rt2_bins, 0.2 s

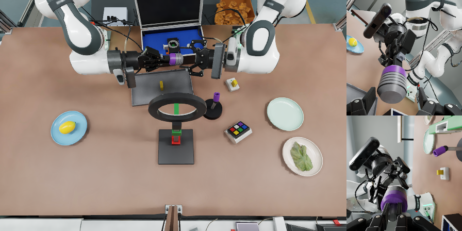R 371 -18 357, -16 97 -16, 2 -16 -99, 17. L 358 45 353, -22 -96 -17, -73 5 68, 72. Camera 820 19 943, -33 -1 -94, 0 100 -1

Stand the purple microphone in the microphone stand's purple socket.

0 128 128 128 128 128 128 255 128 126 128 127 128 128 47
